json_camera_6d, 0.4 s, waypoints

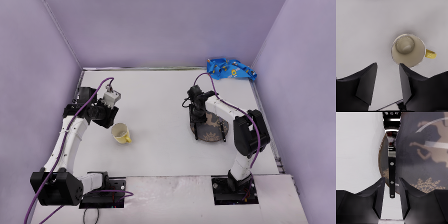R 149 62 996, -3 32 95, 100 -3 4, 27. L -281 39 869, 22 3 98, 86 47 -21, 39. Camera 936, 1 -52 -85
{"right": {"position": [0.149, 0.062, 0.996], "rotation": [-0.038, -0.948, 0.317, 0.999, -0.025, 0.044], "gripper": 0.027}, "left": {"position": [-0.281, 0.039, 0.869], "rotation": [0.463, -0.883, -0.074, 0.859, 0.468, -0.208], "gripper": 0.039}}

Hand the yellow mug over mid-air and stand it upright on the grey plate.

{"right": {"position": [0.115, 0.045, 0.909], "rotation": [-0.213, -0.977, 0.014, 0.949, -0.203, 0.241], "gripper": 0.036}, "left": {"position": [-0.272, 0.055, 0.890], "rotation": [0.555, -0.830, -0.054, 0.776, 0.540, -0.326], "gripper": 0.035}}
